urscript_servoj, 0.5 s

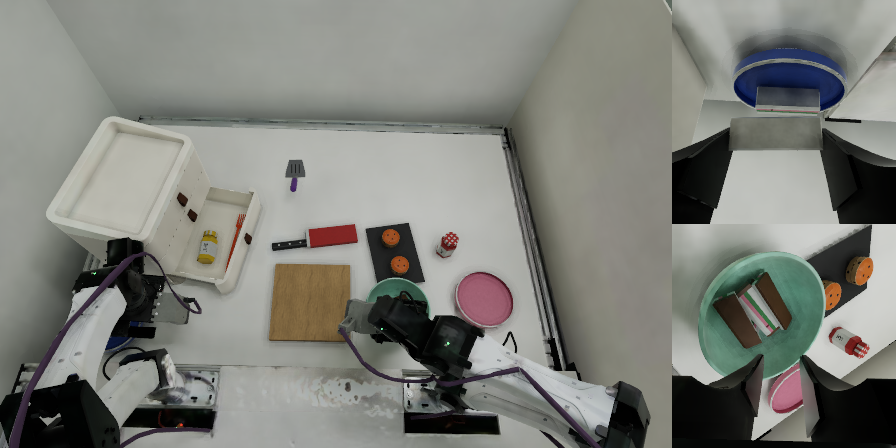R joints 61 46 31 -47 23 -30, 153 -199 118, 55 17 -82, 84 -13 53, 33. L joints 13 59 33 -56 -18 102, 148 424 89, 5 32 -94, -100 -2 -6, 79. Camera -89 -42 963, 47 0 -88, 3 -100 2
servoj([1.0670, 0.7981, 0.5454, -0.8255, 0.3929, -0.5227]) # right
rq_move(163) # right
servoj([0.2204, 1.0354, 0.5738, -0.9773, -0.3164, 1.7817]) # left
rq_move(33) # left

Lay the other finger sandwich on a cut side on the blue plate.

rq_move(161) # right
servoj([0.2002, 1.0854, 0.5194, -0.9206, -0.3805, 1.7718]) # left
rq_move(40) # left
